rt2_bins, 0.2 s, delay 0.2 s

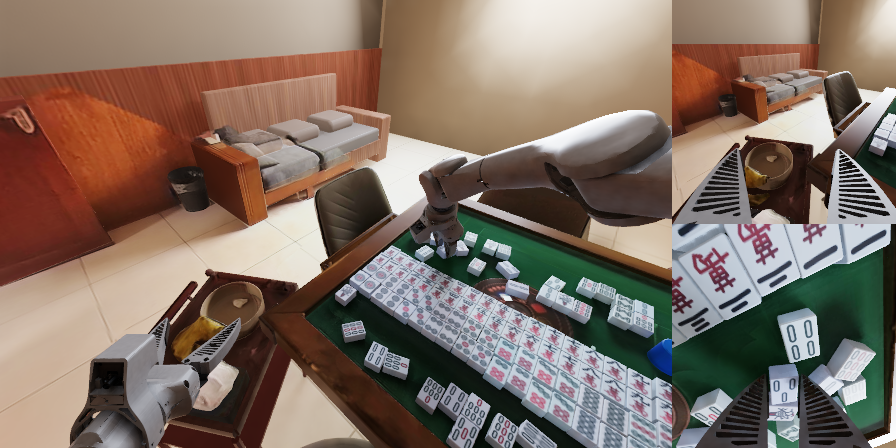R 710 -329 3, 29 -34 -90, 91 38 15, 39. L 342 269 141, 93 2 -37, 2 -100 -2, 119. Base. Camera 49 25 583, 81 0 -59, 0 -100 0

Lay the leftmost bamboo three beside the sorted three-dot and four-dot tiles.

0 128 129 128 128 128 129 194 128 128 128 128 128 128 3 128 128 128
